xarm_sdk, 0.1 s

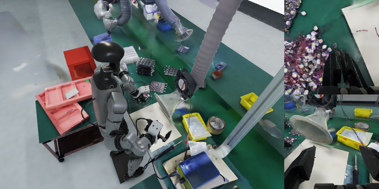R 171 -279 162, 89 39 -25, 39 -92 -3, 80. L 217 20 16, 55 -16 -82, -32 -95 -2, 6. Camera -109 -632 892, 28 60 -74, 90 -43 0
right.set_servo_cartesian([171.2, -278.6, 162.4, -173.1, -75.4, 16.5])
right.set_gripper_position(850)
left.set_servo_cartesian([217.2, 20.1, 15.9, -178.4, -34.8, -19.3])
left.set_gripper_position(59)

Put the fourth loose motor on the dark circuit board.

right.set_servo_cartesian([171.2, -278.4, 162.6, -173.1, -75.4, 16.7])
left.set_servo_cartesian([248.1, 48.5, 41.1, -179.1, -38.2, -23.7])
left.set_gripper_position(0)
